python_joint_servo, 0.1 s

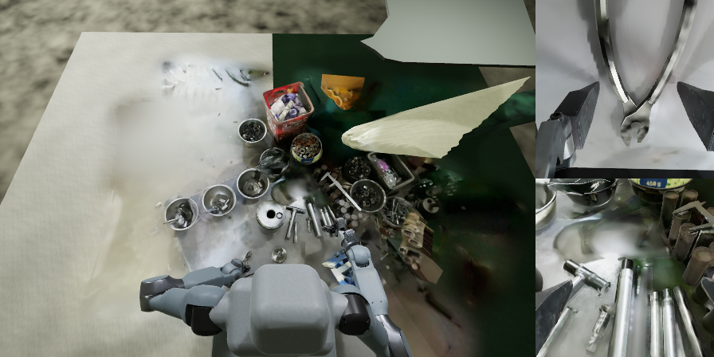R joints -94 54 37 107 27 -18 -14, 424 -314 237, 79 25 -56, 31 -95 0, 101. L joints 54 -39 48 -101 114 -25 37, 197 170 12, 23 -12 -97, 48 88 0, 63. Camera 60 46 1557, 41 -1 -91, -1 -100 1
right.servo_j([-1.648, 0.935, 0.650, 1.874, 0.477, -0.318, -0.245])
right.gripper.move(0.101)
left.servo_j([0.944, -0.685, 0.845, -1.760, 1.981, -0.443, 0.653])
left.gripper.move(0.063)

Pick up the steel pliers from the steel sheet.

left.servo_j([0.951, -0.664, 0.856, -1.770, 2.001, -0.433, 0.639])
left.gripper.move(0.068)
